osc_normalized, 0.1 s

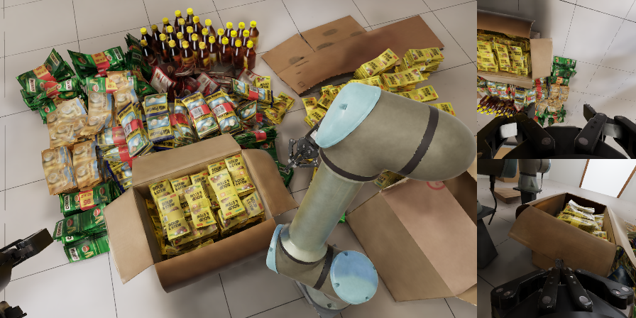R 362 -344 272, -9 81 -58, 96 22 17, 0. L 370 307 664, 49 -2 -87, 2 100 -1, 88. Camera 89 12 1247, 36 -21 -91, -51 -86 0

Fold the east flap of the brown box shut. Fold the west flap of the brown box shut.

[0.001, -0.029, -0.057, 0.089, 0.070, -0.097, 1.00, 0.000, 0.000, 0.000, 0.000, 0.000, 0.000, -1.00]
